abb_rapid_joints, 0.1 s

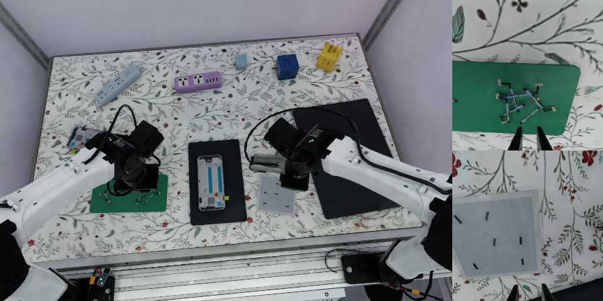R joints 41 104 73 -58 0 -33, 247 -184 61, 2 1 -100, 96 -27 2, 20. L joints -36 105 74 -62 0 -35, 256 212 53, -4 3 -100, -3 -100 -3, 13. Camera 62 1 790, 36 -2 -93, -8 -100 0
T_ROB_R: MoveAbsJ [41.2,103.7,73.2,-58.5,-0.2,-33.3], vmax, fine, tool0;
T_ROB_R: g_MoveTo 19.9;
T_ROB_L: MoveAbsJ [-36.3,105.3,73.8,-61.5,-0.1,-34.8], vmax, fine, tool0;
T_ROB_L: g_MoveTo 13.2;

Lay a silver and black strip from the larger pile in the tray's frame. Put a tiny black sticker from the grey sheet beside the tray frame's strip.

T_ROB_R: MoveAbsJ [41.3,104.2,73.1,-59.7,-0.4,-34.1], vmax, fine, tool0;
T_ROB_R: g_MoveTo 19.5;
T_ROB_L: MoveAbsJ [-31.7,100.4,68.9,-59.4,0.0,-28.2], vmax, fine, tool0;
T_ROB_L: g_MoveTo 12.7;
